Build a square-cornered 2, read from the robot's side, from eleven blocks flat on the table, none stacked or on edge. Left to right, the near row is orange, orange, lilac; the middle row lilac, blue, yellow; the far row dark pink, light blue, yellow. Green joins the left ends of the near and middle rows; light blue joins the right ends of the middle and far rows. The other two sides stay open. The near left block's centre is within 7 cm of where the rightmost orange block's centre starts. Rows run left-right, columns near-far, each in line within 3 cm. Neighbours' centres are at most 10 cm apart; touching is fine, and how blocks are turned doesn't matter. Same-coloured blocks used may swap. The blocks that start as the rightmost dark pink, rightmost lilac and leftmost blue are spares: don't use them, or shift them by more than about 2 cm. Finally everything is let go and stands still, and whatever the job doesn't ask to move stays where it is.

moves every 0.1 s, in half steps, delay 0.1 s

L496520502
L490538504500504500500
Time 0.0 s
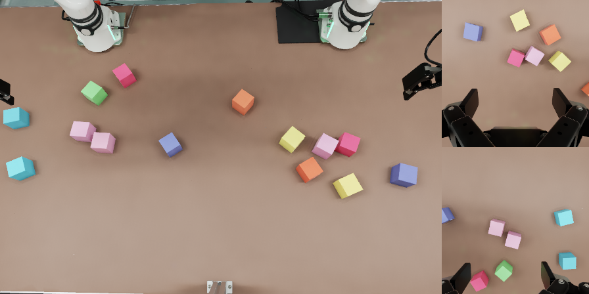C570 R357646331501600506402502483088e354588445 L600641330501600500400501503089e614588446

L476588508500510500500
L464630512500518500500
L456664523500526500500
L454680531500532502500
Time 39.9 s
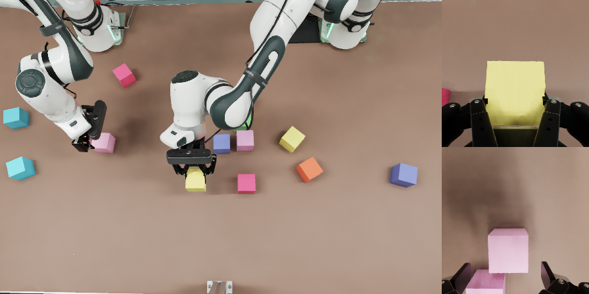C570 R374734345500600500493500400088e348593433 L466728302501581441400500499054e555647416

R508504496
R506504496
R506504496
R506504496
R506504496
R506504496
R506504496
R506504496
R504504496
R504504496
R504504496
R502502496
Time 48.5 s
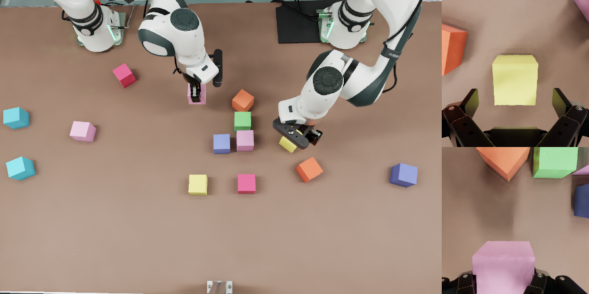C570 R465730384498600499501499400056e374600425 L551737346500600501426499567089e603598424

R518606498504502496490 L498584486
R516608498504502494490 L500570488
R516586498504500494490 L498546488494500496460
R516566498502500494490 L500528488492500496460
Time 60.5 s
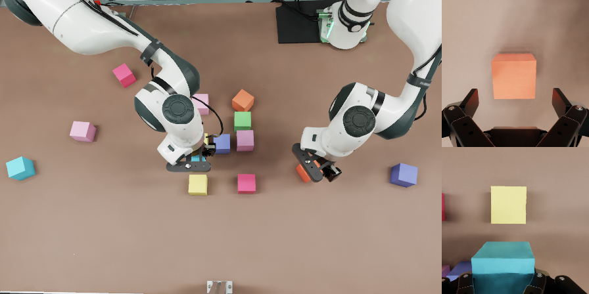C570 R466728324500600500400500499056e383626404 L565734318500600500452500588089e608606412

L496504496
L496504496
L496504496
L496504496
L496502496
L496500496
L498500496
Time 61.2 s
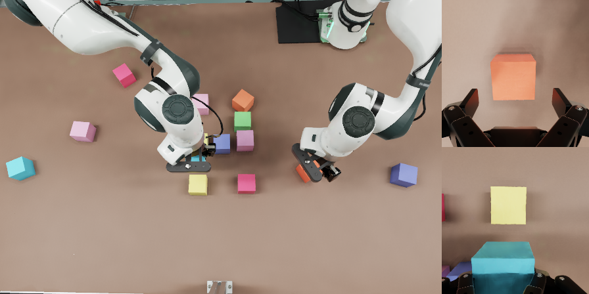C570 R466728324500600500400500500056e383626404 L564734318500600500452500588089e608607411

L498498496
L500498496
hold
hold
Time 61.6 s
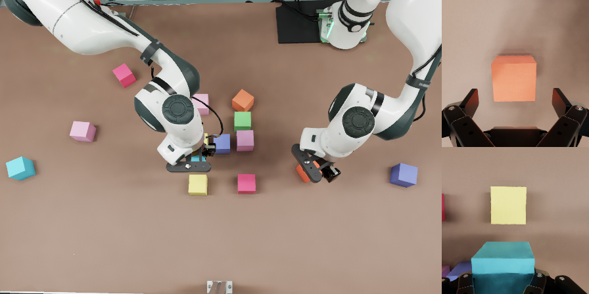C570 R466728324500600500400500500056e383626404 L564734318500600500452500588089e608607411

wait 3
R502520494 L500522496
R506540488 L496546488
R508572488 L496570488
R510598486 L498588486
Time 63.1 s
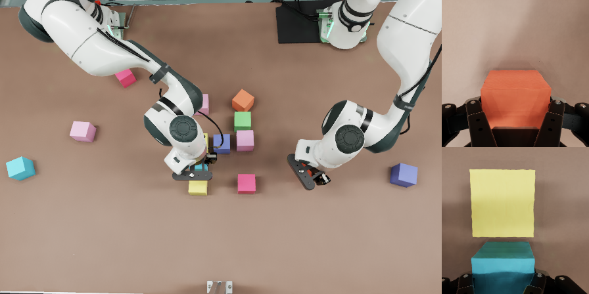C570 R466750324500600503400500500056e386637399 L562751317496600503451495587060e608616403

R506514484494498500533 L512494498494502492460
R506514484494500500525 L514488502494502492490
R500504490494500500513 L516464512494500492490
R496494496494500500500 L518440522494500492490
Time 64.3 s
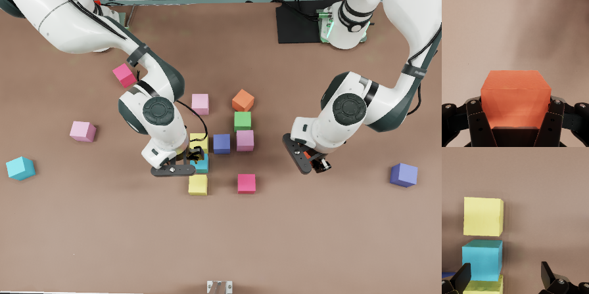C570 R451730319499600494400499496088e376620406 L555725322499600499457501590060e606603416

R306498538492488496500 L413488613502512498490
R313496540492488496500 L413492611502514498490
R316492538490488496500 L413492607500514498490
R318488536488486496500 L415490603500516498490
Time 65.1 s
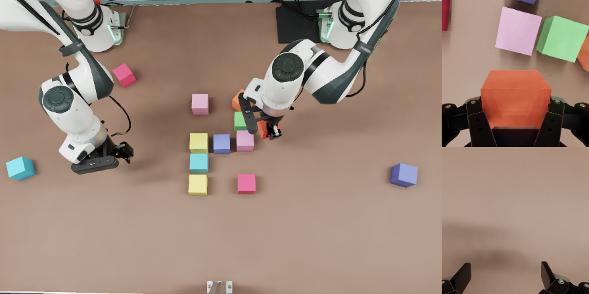C570 R395730318503598482402500480088e353601420 L523724350499600502477498597060e598600423

R324488526484488494500 L421494593496518498490
R326488526484488494500 L421496589494518496490
R330488524484488494500 L421502587494516496490
R330488522484488496500 L419508585494516496490
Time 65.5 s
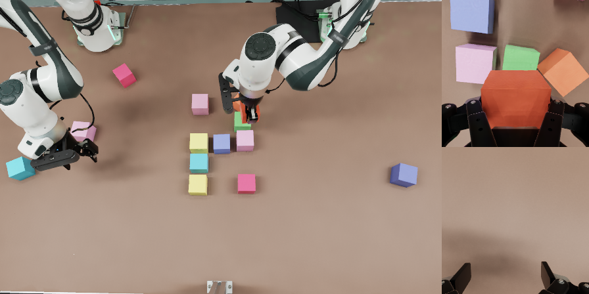C570 R366730318508597475404500471088e344598426 L508723364498600503488497599060e594600426

R332488520486488496500 L419514581494514496490
R332490518486488496500 L417520575496512496490
R336494514488490494500 L425520561496508498490
R338504508488490494500 L435520547496506498490
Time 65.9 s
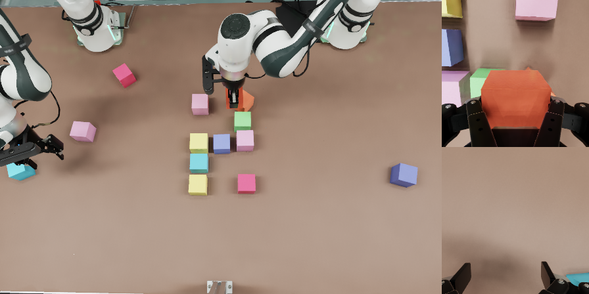C570 R338729319511595469407499464088e333597430 L495724378499600502497498600060e589601427

R346518502488492492500 L452518531
R354526494490492490500 L464516518
R386528487490494488500 L476510508
R416528483492496488500 L484508504
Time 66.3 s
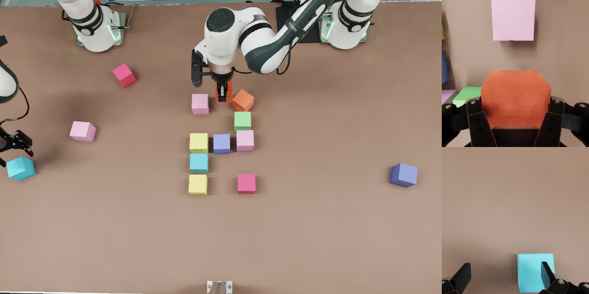C570 R312730322512593465409496459088e322600434 L487727385499600502500498600060e585603426

R452522485496498488500 L492504500
R476514486498500490500 L496502498
R494506490498500492500 L498500496496498496490
R500500494 L500500496496498496490
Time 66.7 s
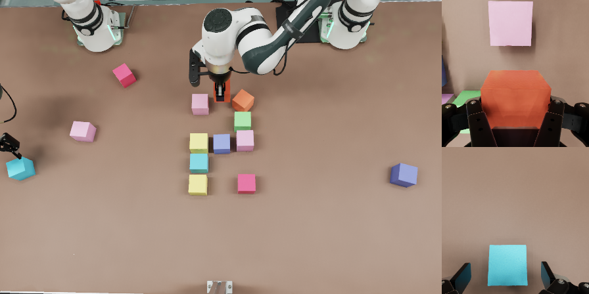C570 R302734320515592463409498458088e313604434 L486727385499600502500498600060e584604426

L500500498496498496490
R504500500 L502502498496498496490
R504500502
R504500502
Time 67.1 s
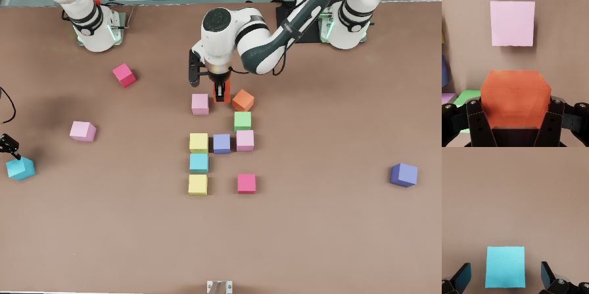C570 R301734319515592463409498458088e313605434 L486728385499600501500499600060e583604426

R504500502
hold
hold
hold
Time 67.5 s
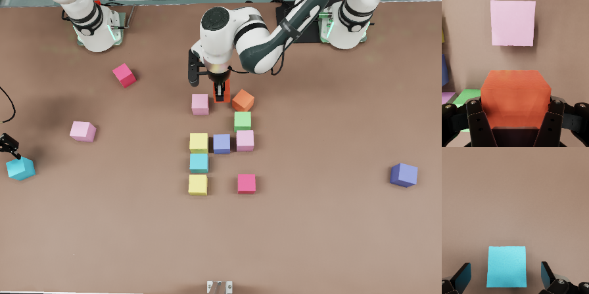C570 R302734320517591463409500458088e312605434 L486728385500600501499499600060e583604426

hold
hold
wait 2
R498516494 L490514496
R496534488 L478528492
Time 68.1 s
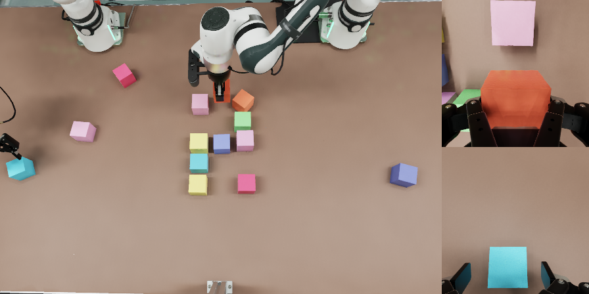C570 R302734320518591463409500458088e311606434 L486728385500600501499499600060e583605425

R496556486 L476548492
R494572484 L474564494
R494576484 L480582496
R494572486 L482592496
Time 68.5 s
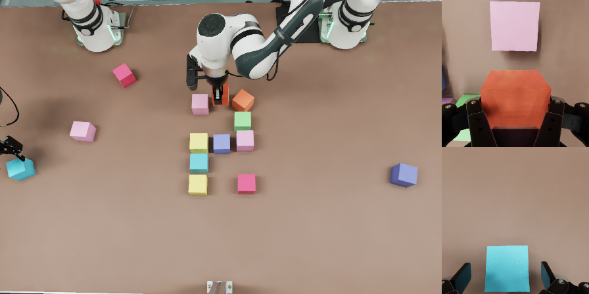C570 R302740319519591463409503459088e309609432 L484734385502600501499499600060e580608422

R494558488498498506500 L486586496
R492544488498498508500 L488574496
R492530490500498508460 L488552496
R492522492500498510460 L490536496
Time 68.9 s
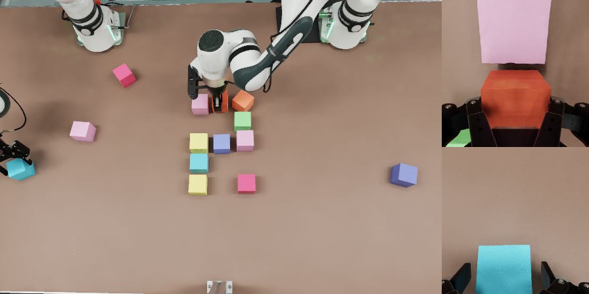C570 R303749319521591463409504459088e306614428 L484747385502600502499498600060e576614418

R492514492498498510460 L490520496
R492508494498498510460 L490510496
R492506494498498508460 L492504496496500504529
R492508496500498508460 L492502496496500504529
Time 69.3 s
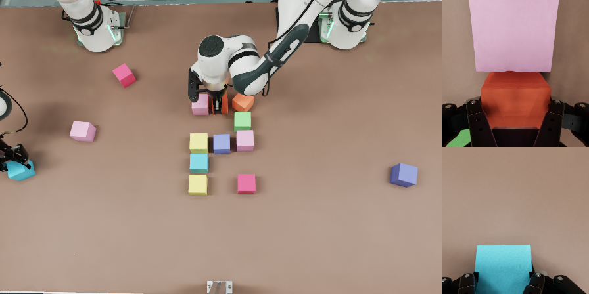C570 R302750318520591463409504459054e306615427 L483751385502600502499498600060e574617417

R494498502500498508460 L492502496496500504529
R498488510500498508460 L494502496498500504522
R502442518500500508490 L500492500498500504509
R508398524500500506490 L504484504
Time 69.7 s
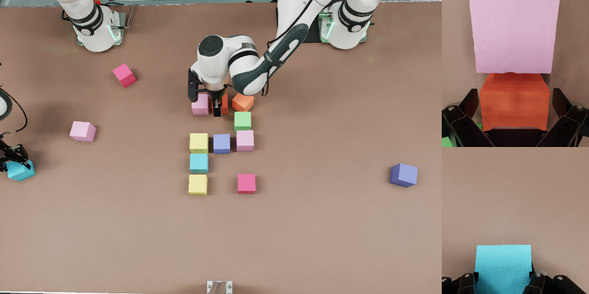C570 R302750318520591463409503458054e306614427 L483751384502600501499499600089e574617417

R534358524500496506490 L514458510
R560336533504494506490 L524432514
R608366535506490508490 L528406516
R644406536508484508490 L534390520
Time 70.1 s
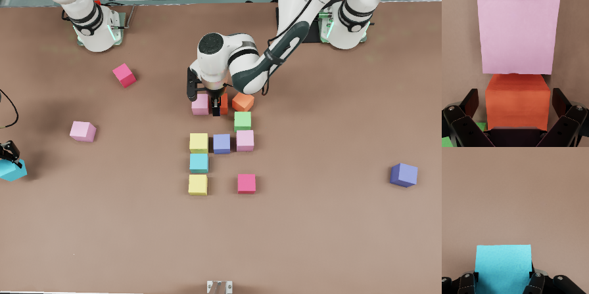C570 R308731315522589460411502455054e310607433 L482748384500600499500501600089e575615418

R670454534508480508490 L556392525
R676484528508478508490 L572400529
R674500520508476508490 L602416533506502500500
R672502512506476506490 L624428536506502500500
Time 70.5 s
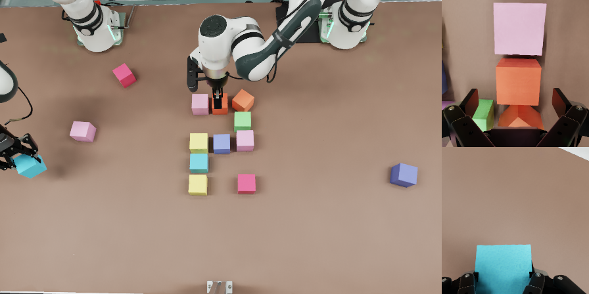C570 R334723315526590465418501443054e321600435 L485734384500600498498502600089e581607424

R668498506504474508490 L647440538506502500500
R666496502502470508490 L657448540
R666496498502468510490 L661456540
R664496492500466508490 L661460540
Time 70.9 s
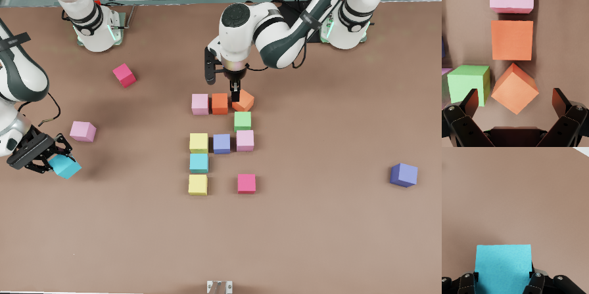C570 R363723315532590471429502430054e328600429 L501725386501600500499500600089e591597433

R664498488502466508490 L661462540
R664502484502464506490 L658462536
R666508480502464504490 L654462534
R670510476502462502490 L648464530
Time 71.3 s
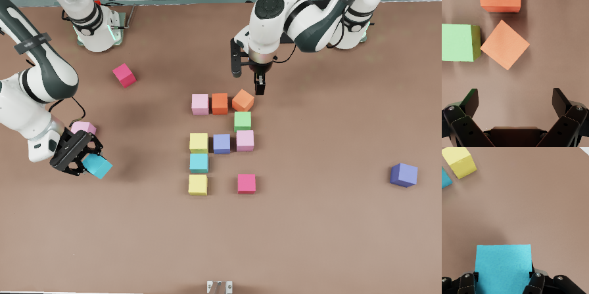C570 R391721314535591477445500417054e335601423 L521721390501600503499497600089e600589449

R672514474502462502490 L630468524
R672514472502464502490 L612474521
R672514470502466502490 L586480521
R674512470502466504490 L566486521
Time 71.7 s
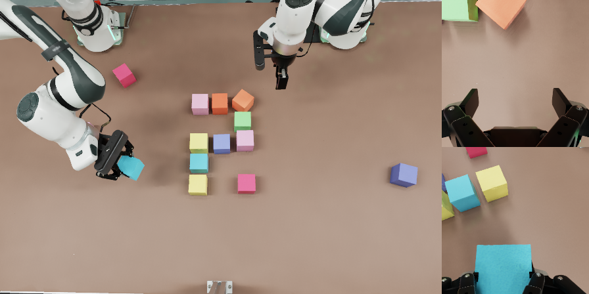C570 R419721312539591485464500407054e342608413 L537717392501600500499500600089e606586465

R674512468502468504490 L546490521
R676512466500468504490 L536492520
R676514464500470504490 L526494520
R676518464500472504490 L520496520
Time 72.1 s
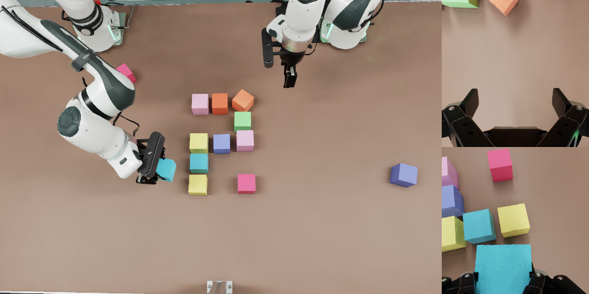C570 R446721310542591493482501402054e353618403 L542715392502600499499501600089e608586470

R674524462500476504490 L518496520
R674530462498478504490 L516496520
R646534462496482504490 L516496518
R618534464496486504490 L516496518
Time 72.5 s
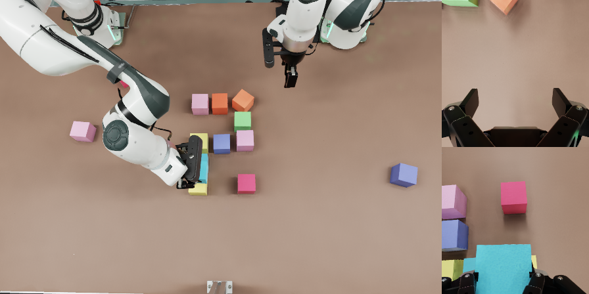C570 R473723309542591500495502400054e369632396 L543715392502600499499501600089e608586471

R576528467496492504490 L516496516
R546520469496496504490 L512494512
R520510474496498504490 L506496508
R506502480494498506490
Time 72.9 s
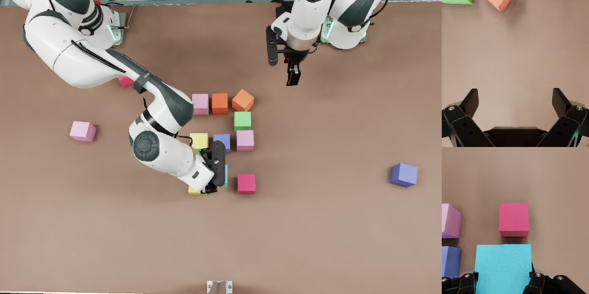C570 R487728306543590502500502400053e381644394 L545715394500600500499500600089e609586474

R500498484494498506490
R500496490494498506490 L496502498
R502496494496498506490 L496504496
R502498496496498506490 L496504496
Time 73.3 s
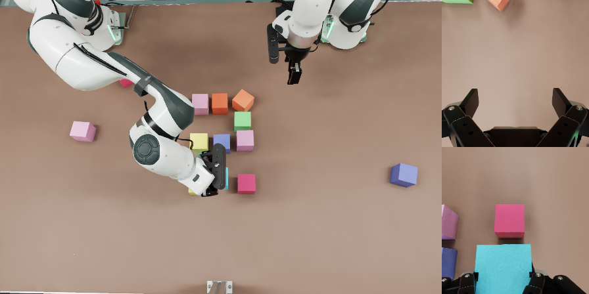C570 R487728305543590502500502400053e382647394 L545714395500600499499501600089e609586476

R504500496496500506490 L496504498
R502502496 L496504498
L496504498
L496504498
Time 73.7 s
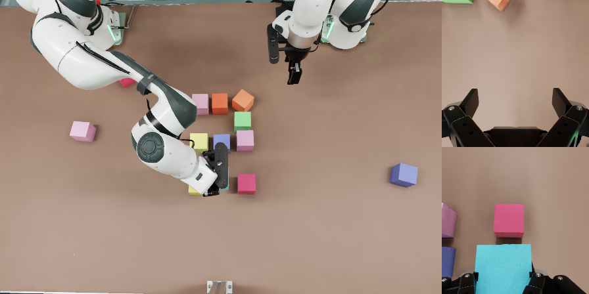C570 R487727304541591500502500400053e383647395 L545714395500600499499501600089e609586476

L496504498
L496502496
L496500496
L494498494
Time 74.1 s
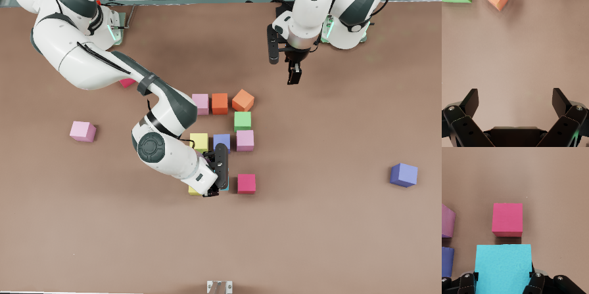C570 R487728304540592500500500400053e384648395 L545715395500600500499500600089e609586475

L496498496
L498498496
hold
hold
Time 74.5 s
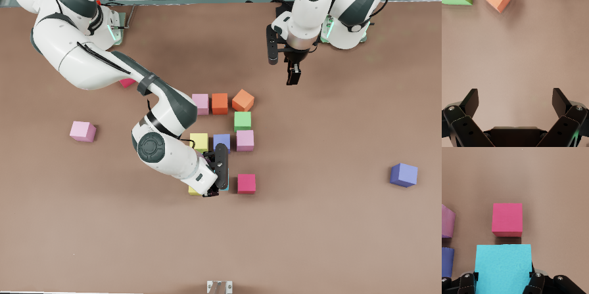C570 R487728304540592500500500400053e384648395 L545715395499600500499500600089e609586474

hold
R508518496
R516538492
R518566490
R518590490
R514600490
R512600488
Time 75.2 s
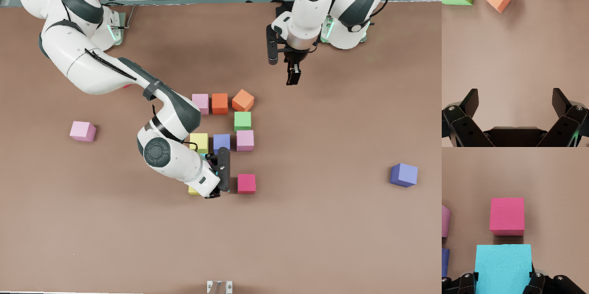C570 R488737305539592502500502400053e386654394 L545715395499600500499500600089e609586474

R512578484494498494490
R512558484494496494490
R510534484494496496490
R510518484494496496490
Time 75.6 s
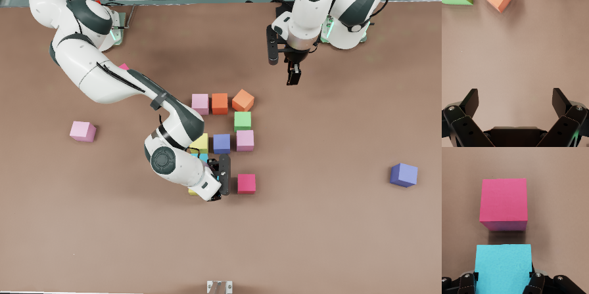C570 R488750305539592502499503400053e388662394 L545715394499600500499500600089e609586474

R510508486494496496535
R508506490494496496535
R506506492494496498535
R506504492494496498528
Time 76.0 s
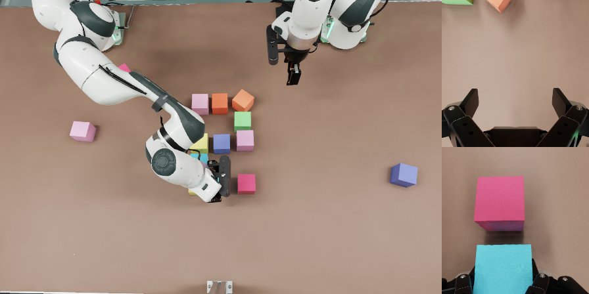C570 R488751304540592502499502400067e389664395 L545715394499600500499500600089e609586474

R498486502494496498515
R492468512494496498500
R486430518
R478394522500496504500
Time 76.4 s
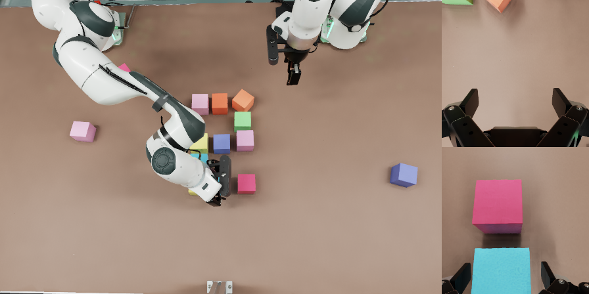C570 R489750303541591500499500400088e389662395 L545715394499600500499500600089e609586474

R456374527502498514500
R438370533504498524500
R401384543505500540500
R371398548503500554500
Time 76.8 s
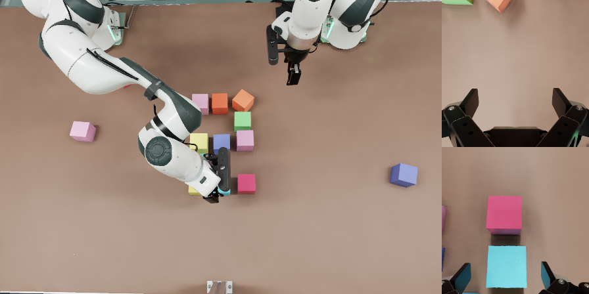C570 R486733304536593499501499400088e386651395 L545715394499600500499500600089e609586474

R347418548501502558500
R337428548501502558500
R359446544501502544500
R384462539500502532500
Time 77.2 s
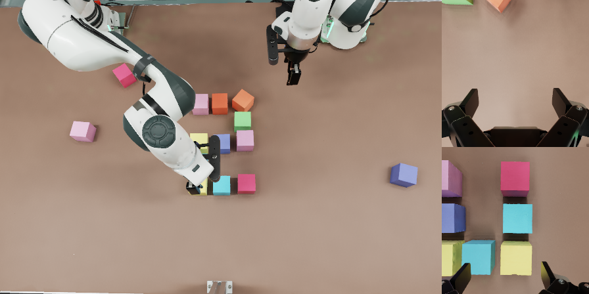C570 R468719308511599500501500400088e384636399 L545715394499600500499500600089e609586474

R414478533500502520500
R434488529502502512500
R452496525502502508500
R464496520502502506500
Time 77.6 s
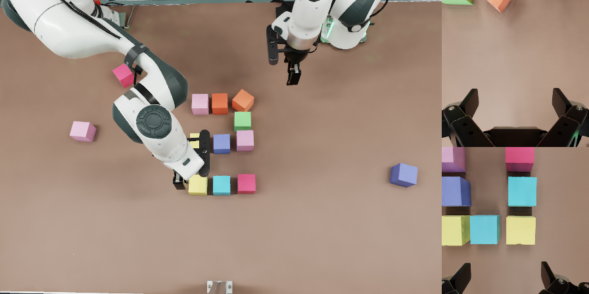C570 R459716310502600500501500400088e381629401 L545715394499600500499500600089e609586474

R474496518
R478496518
R478494516
R478494516
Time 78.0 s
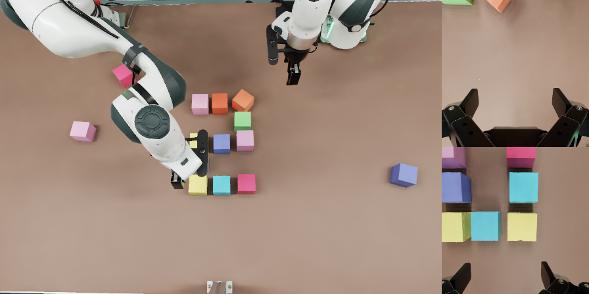C570 R457716311501600500501500400088e380628402 L545715395499600500499500600089e609586474

R480496516
R486500514
R492504512
R500506506
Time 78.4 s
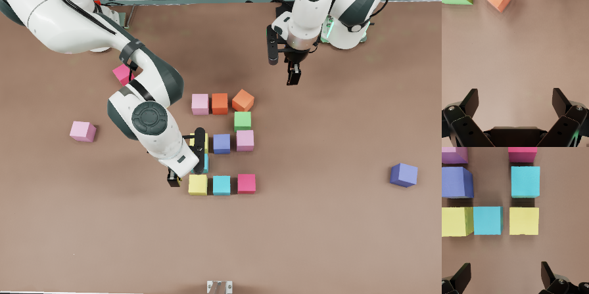C570 R454714312499600500500500400088e379625403 L545715394500600500499500600089e609586474

R504506502
R508504498
R508502496
R508500496
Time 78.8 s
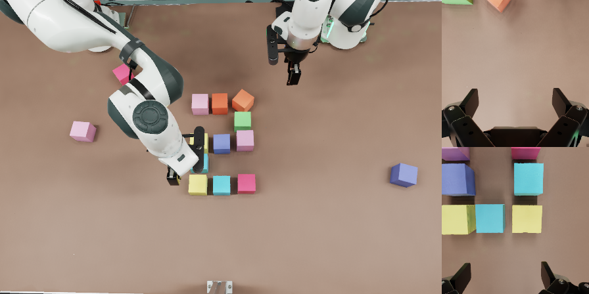C570 R454715313499600500500500400088e379624403 L545715394500600500499500600089e609586474

R506500498
R506500498
R504500498
R504500498
R504500498
R504500498
R504500498
R504500498
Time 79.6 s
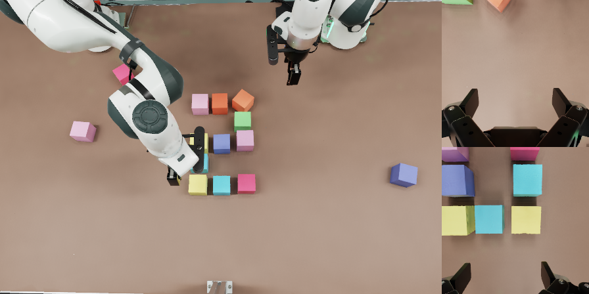C570 R454715313499600500500500400088e379624403 L545715394500600500499500600089e609586474

R504500498
hold
hold
R502504500
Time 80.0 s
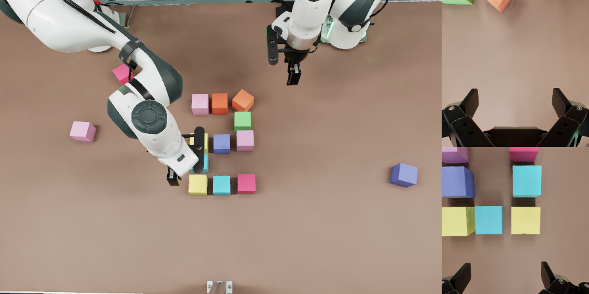C570 R454715313500600500500500400088e379624403 L545715394500600500499500600089e609586474

R502504500
R502504500
hold
hold
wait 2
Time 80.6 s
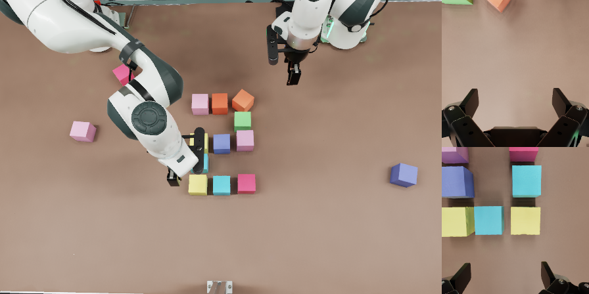C570 R455715312500600500500500400088e379625403 L545715394500600500499500600089e609586474

hold
hold
hold
hold
hold
